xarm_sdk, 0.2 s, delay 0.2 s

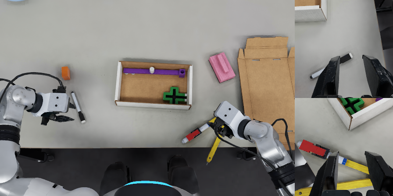R 257 -179 82, 39 55 -74, 84 -55 4, 35. L 257 227 100, -2 -61 -79, -100 4 -1, 30. Camera 60 6 938, 28 1 -96, 3 -100 0
right.set_servo_cartesian([257.4, -179.3, 81.6, 176.9, -42.3, 58.9])
right.set_gripper_position(357)
left.set_servo_cartesian([256.6, 226.7, 100.3, -179.5, -37.3, -92.8])
left.set_gripper_position(305)

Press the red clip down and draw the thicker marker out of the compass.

right.set_servo_cartesian([254.3, -178.5, 79.8, 173.8, -41.3, 79.8])
right.set_gripper_position(346)
left.set_servo_cartesian([256.6, 226.8, 100.5, -179.3, -37.4, -92.9])
left.set_gripper_position(302)
